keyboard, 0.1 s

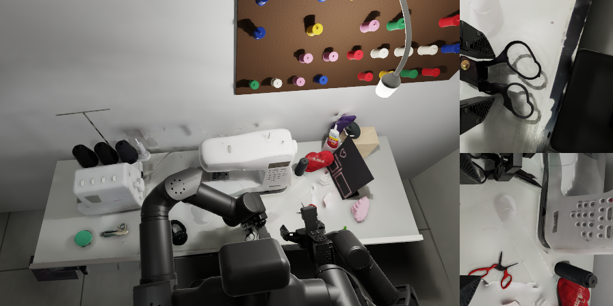R 256 1126 261, -10 83 55, 98 -1 19, 108. L 89 1258 280, 0 100 0, -94 0 -34, 53. Camera 1293, 0 89 45, 100 1 0

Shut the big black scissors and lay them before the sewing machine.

L> d1 f5 w1 x40
